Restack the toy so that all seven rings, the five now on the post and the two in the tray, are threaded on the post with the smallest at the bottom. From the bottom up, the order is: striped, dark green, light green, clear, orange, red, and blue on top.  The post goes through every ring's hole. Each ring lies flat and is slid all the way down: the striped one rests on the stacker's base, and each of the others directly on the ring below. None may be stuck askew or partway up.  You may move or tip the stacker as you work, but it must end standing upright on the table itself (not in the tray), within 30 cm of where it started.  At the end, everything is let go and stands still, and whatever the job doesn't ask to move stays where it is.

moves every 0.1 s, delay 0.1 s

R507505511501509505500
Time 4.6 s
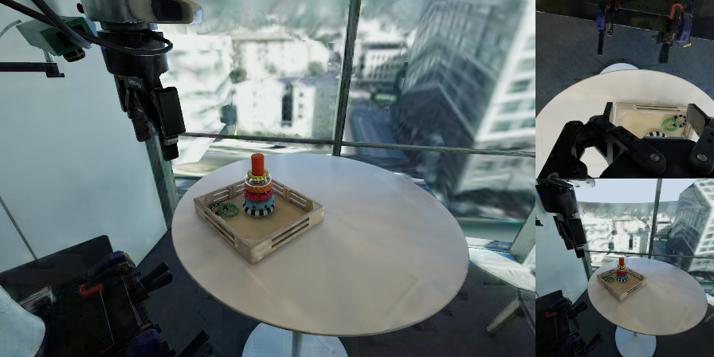C529 R456543348497600507429492570087e358458282

R514510522501518509500
R522514532502525513500
R530516537501529515500
R535517539501530516500
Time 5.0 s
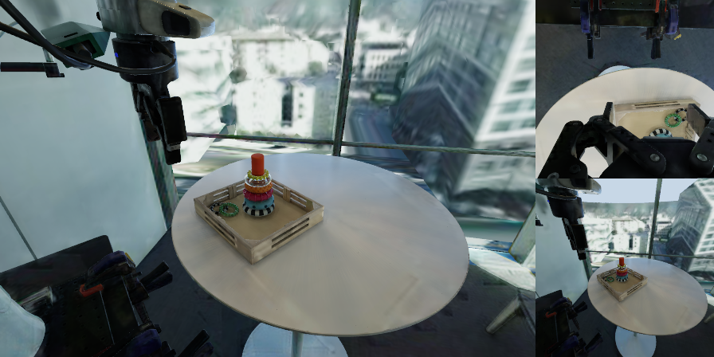C529 R458546354489599511445484582087e365454287

R538517540500531517500
R539516539501531517500
R540515539501531517500
R540515538501531516500
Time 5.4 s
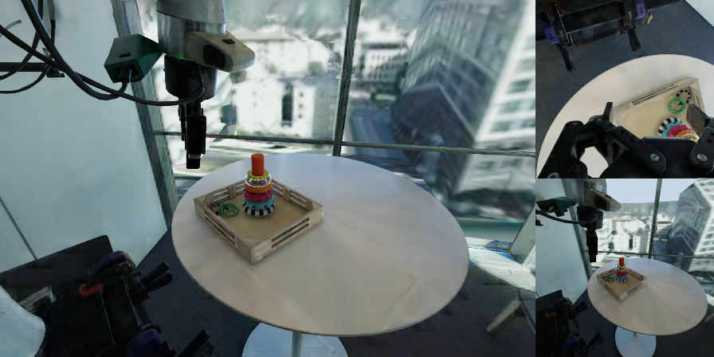C529 R466552365477596518476476594087e381448299

R540515538501532516500
R540515538501532516500
R540515537501532516500
R540515537501531516500
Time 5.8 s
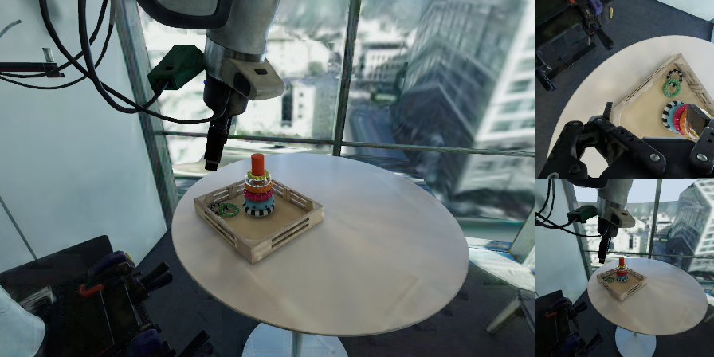C529 R475556376469591529510473596087e396447309

R540515537501531516500
R540515537501531516500
R539515537501532516500
R539515538501532516500
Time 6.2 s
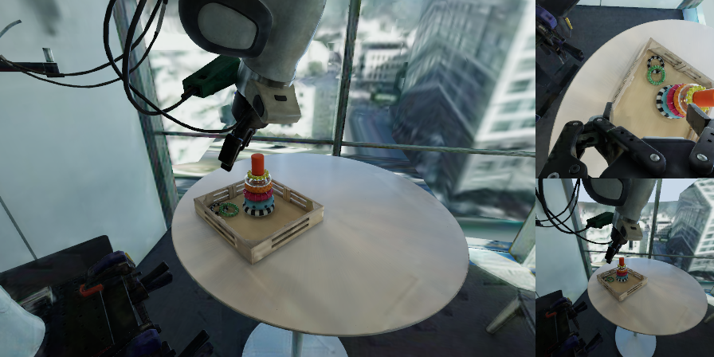C529 R482560385465585539539475589087e407448317

R538515538501531515500
R536516539501531515500
R534516540501531516500
R529517542501531516500
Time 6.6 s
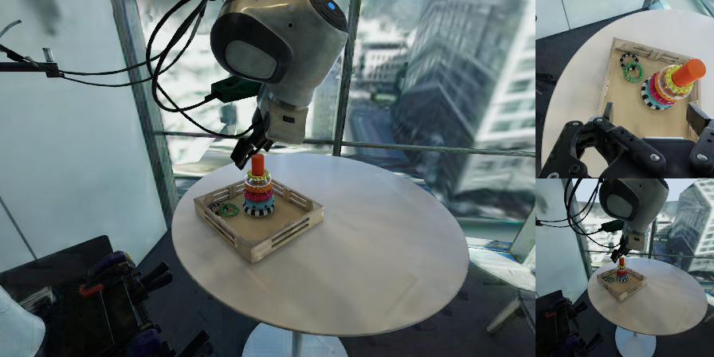C529 R492566396467578553571484568087e417452325

R525518544501531516500
R517518544501530515500
R510518543501529514500
R506512531500521510500
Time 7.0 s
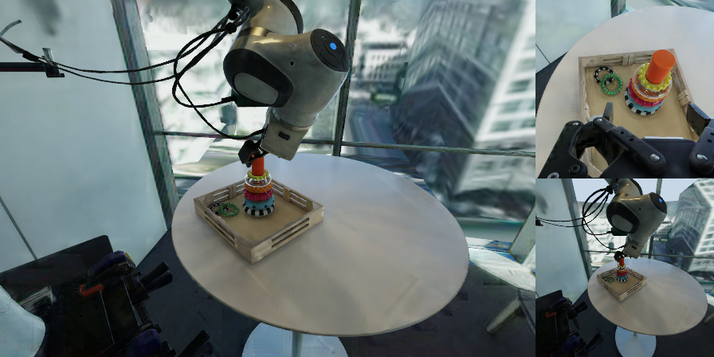C529 R497572408473572564590495544087e423456330

R504506518500513506500
R505500508500507503500
R506496503500504501500
R506496502500503500500
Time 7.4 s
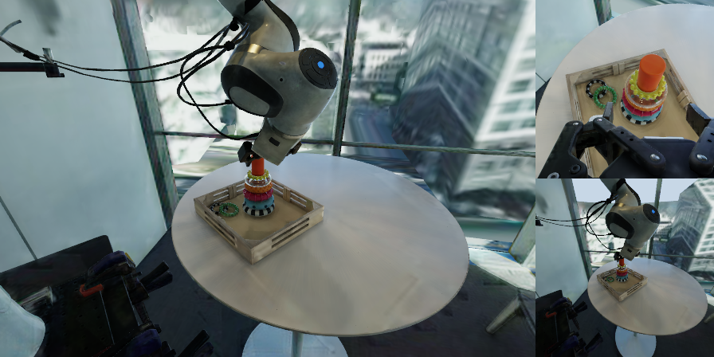C529 R497574412475571566593500536087e424457332

R506496502500503500500
R505496502
R505496503
R505496503
R505496503
R505496503
R505496503
R504496503
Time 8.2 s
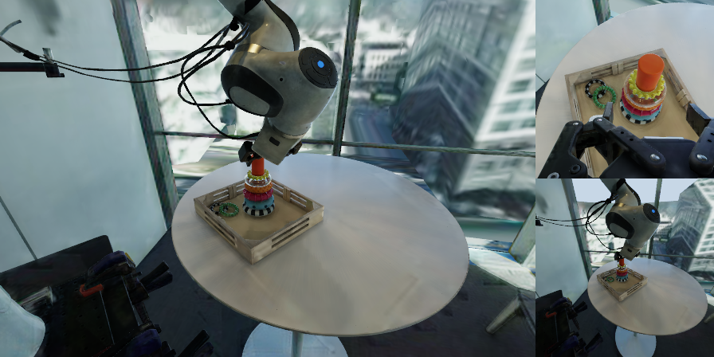C529 R498574412475571566594500535087e424457332

R502497502
R501498501
hold
hold
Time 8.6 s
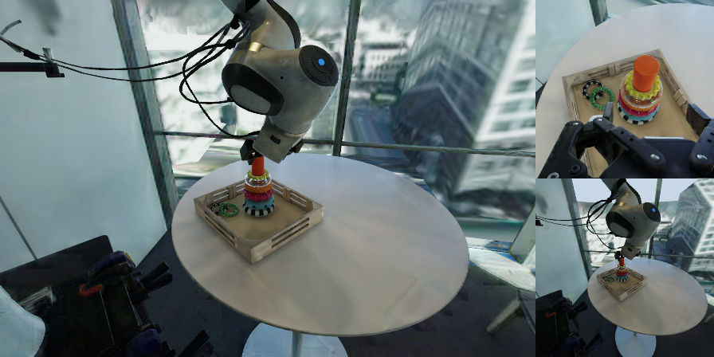C529 R498573413476571566594500534087e424457332

hold
R496508511
R493517522
R491524529500500500482
R491527530500499500482
R495524525500499500485
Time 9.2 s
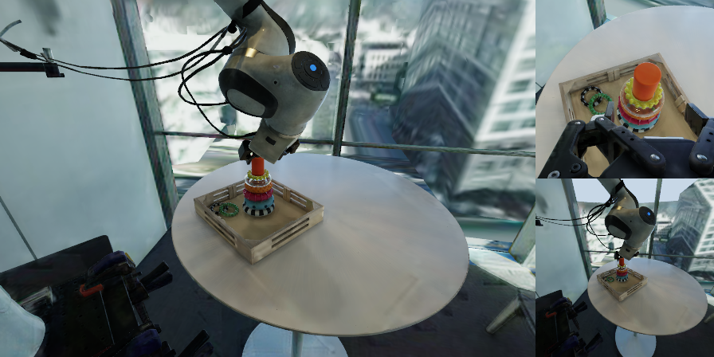C529 R495577420477571567595501532075e425458335

R498519521500499499495
R499513518
R499510516
R499507512
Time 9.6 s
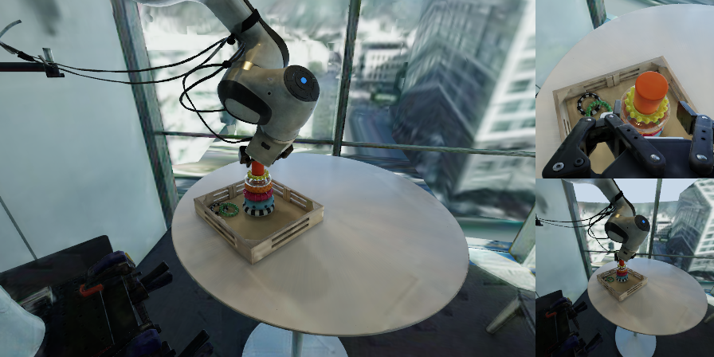C529 R494581425477571567595501532069e426461338

R500507510
R500506509
R500506510
R499506510
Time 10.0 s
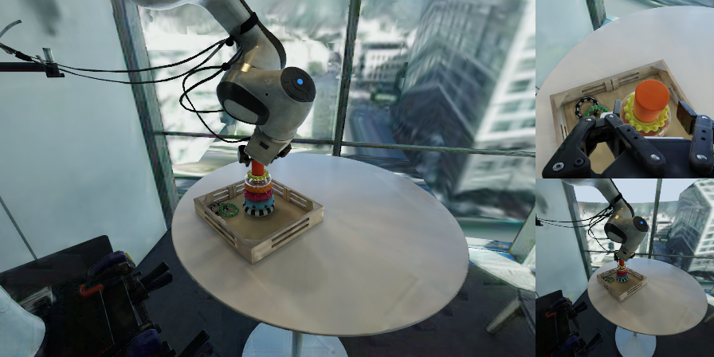C529 R493581428477571567595500533069e426461340

R498507511
R499506508
R500506505
R502505503
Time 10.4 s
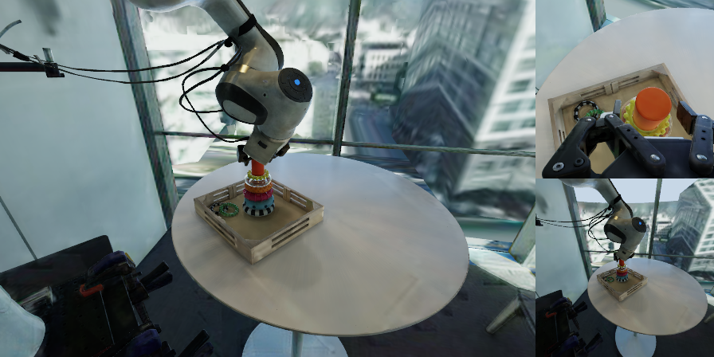C529 R492582430477571567594500533069e427462341

R502505502
R502504502
R502504501
R502504501
R502504501
R502504501
R501504501
R501503501
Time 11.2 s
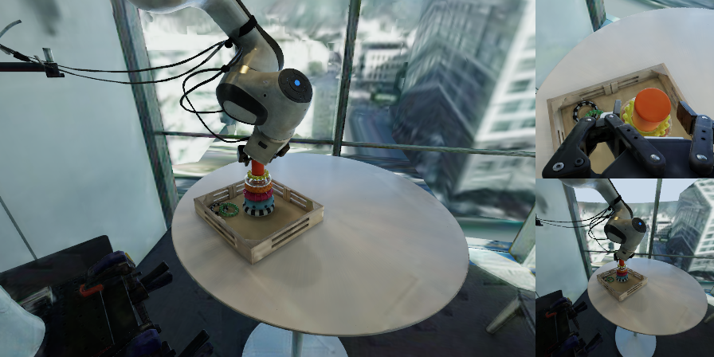C529 R493583431477571567594500533069e427462341

R501502501
hold
hold
hold
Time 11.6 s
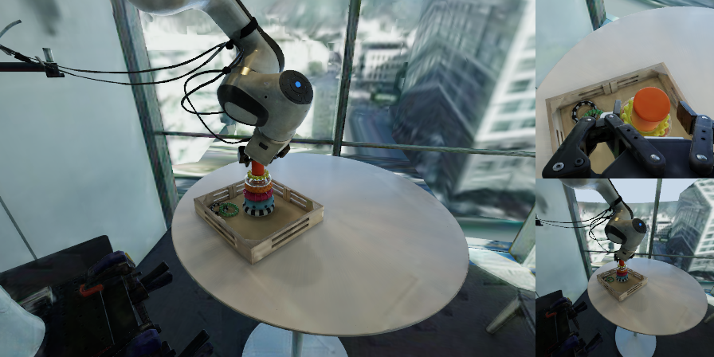C529 R493583431477571567594500533069e427463341

hold
R499500500500499500460
R499500500500499500460
R499500500500499500460
R499501500500499500465
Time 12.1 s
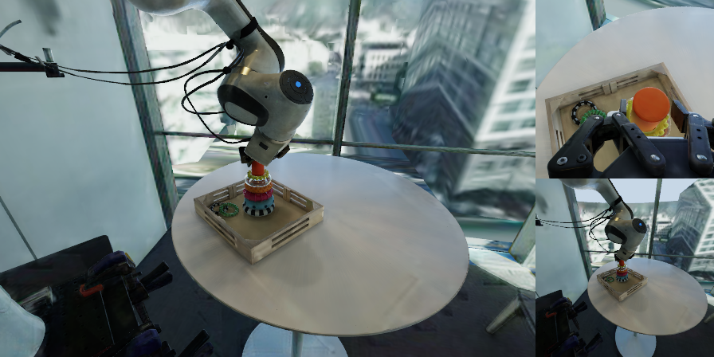C529 R493583431477571567594500533047e427463341

R499501499500499500474
R499500499500499500482
R499500499500499500482
R499500499500499500482
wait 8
R498486498
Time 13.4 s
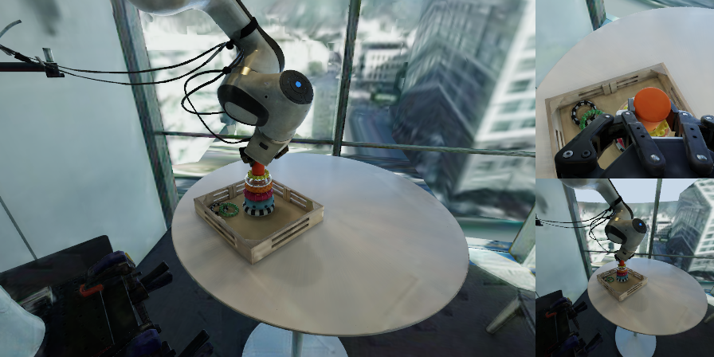C529 R493583431477571567594500533040e427463341

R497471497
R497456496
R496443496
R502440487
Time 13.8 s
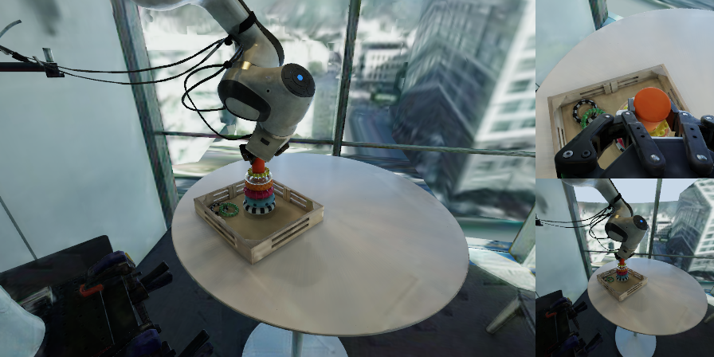C529 R493578431476572566594499535040e426461339

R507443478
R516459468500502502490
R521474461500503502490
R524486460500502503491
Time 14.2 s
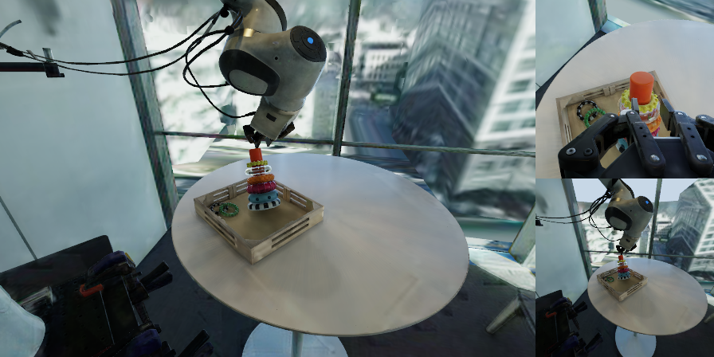C529 R498565424477571566594498535022e422457334

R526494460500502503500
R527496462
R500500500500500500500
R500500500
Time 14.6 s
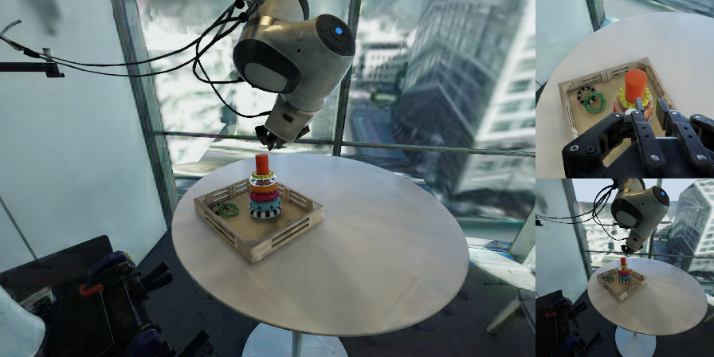C529 R506563413477571567594500533022e423457331

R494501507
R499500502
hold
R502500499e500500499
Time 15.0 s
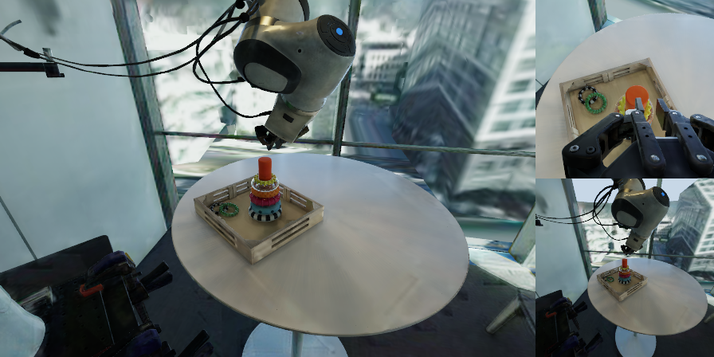C529 R504563415476571566594500534022e424457331

R501500499e500500500
R500500500500500500500e500500500
Re500500500
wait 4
R499510499500500500540
R498520497500500500540
R497529496500500500540
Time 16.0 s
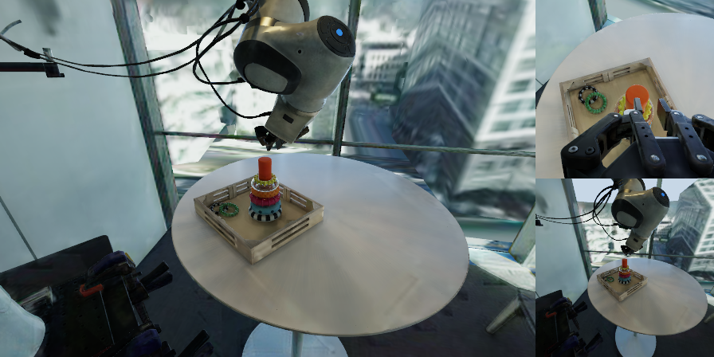C529 R504564415476571566594500535029e424457332

R496535496500501500540
R496536499501502500540
R495536502501503500536
R494532509501503500509
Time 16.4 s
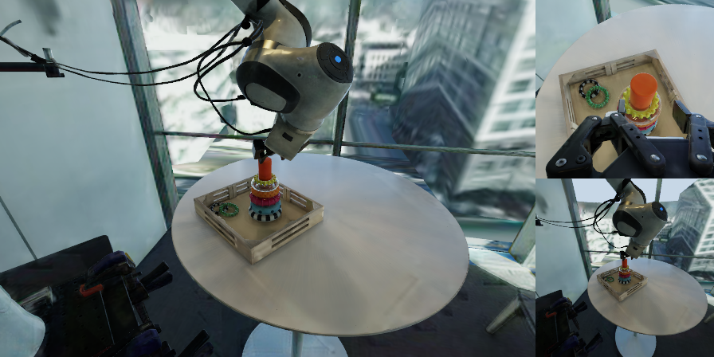C529 R502575414474571566593501536069e428460335

R493527514
R495519513500502499492
R495512515
R497507516501502498500
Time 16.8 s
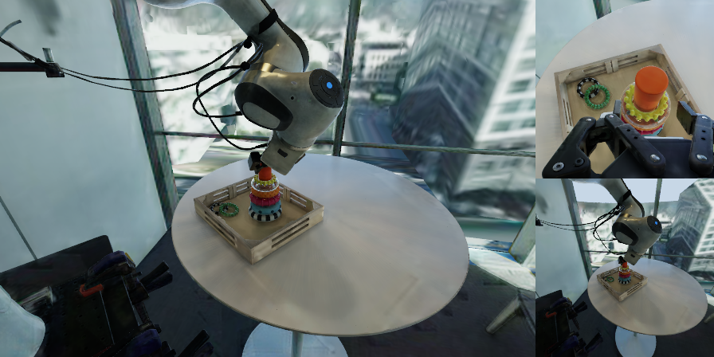C529 R500583417473571565593502536070e430462338

R498504516501503498500
R500503513501503498500
R501503511501503498500
R501503510
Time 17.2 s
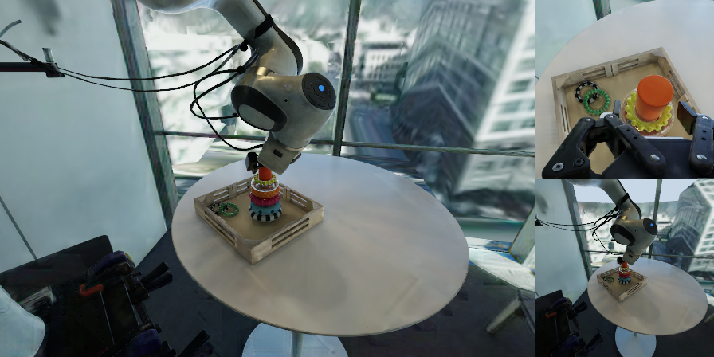C529 R498583420474571565593501536070e430463339

R501503511
R501503512
R500503513
R502503510
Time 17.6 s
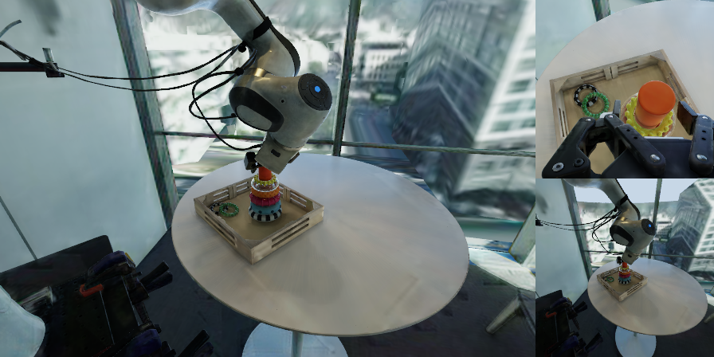C529 R497584422474571566593501536070e430463340

R503502507
R504501505
R504501504
R504501504
R504501504
R504501504
R504501504
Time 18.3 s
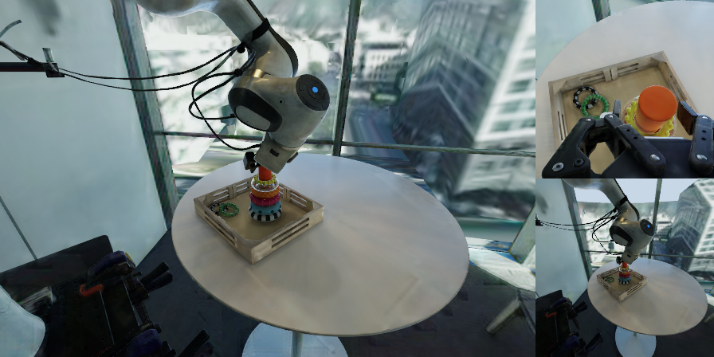C529 R497584424474571566593501536070e430464340

R503501503
R502500502
hold
hold
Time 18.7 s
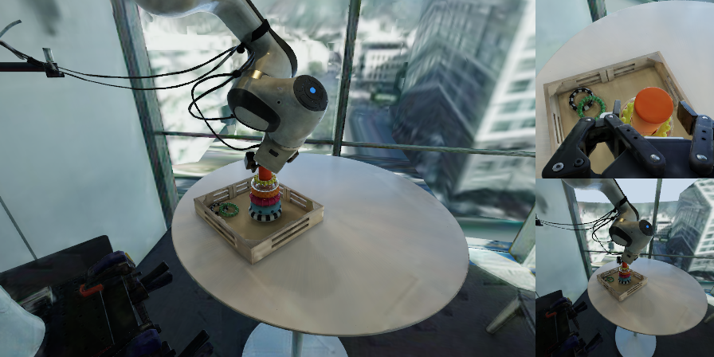C529 R498585425476571566594500534070e430464340

hold
hold
R500500500500500500460
R500500499500500500460
R500500499500500500460
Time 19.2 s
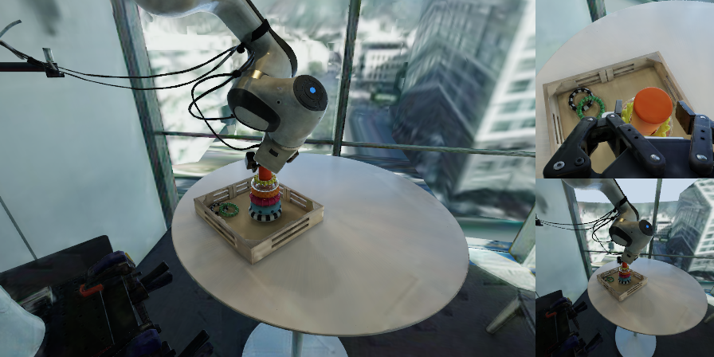C529 R498584425476571567594500534057e430464341

R500500499500500501464
R500500499500500501474
R500500499500500501482
R500500499500500501482
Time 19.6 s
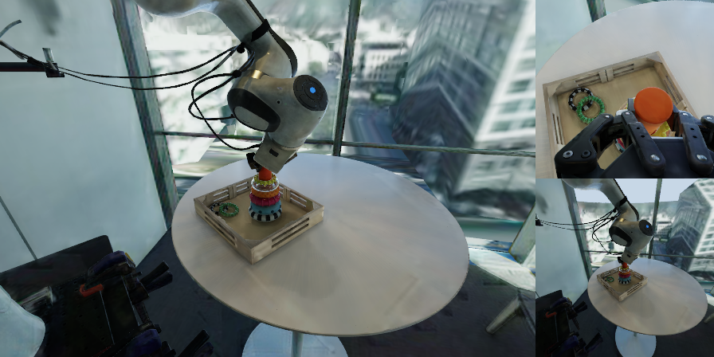C529 R498584425476571567594500534040e430464340

R500500499500500501482
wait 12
R498500500
R498500500
R498500500
hold
hold
R497486499
R496472498
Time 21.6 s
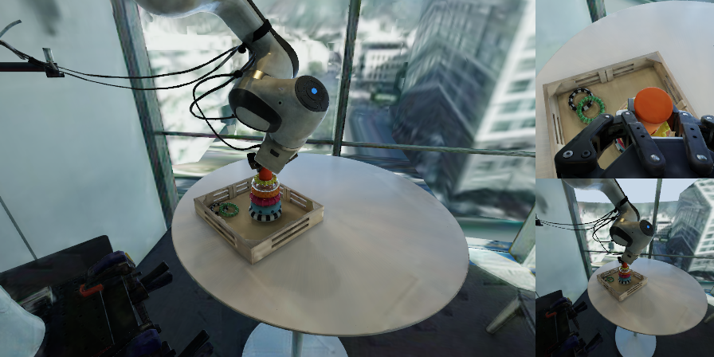C529 R498584425476570567594501534040e430464340

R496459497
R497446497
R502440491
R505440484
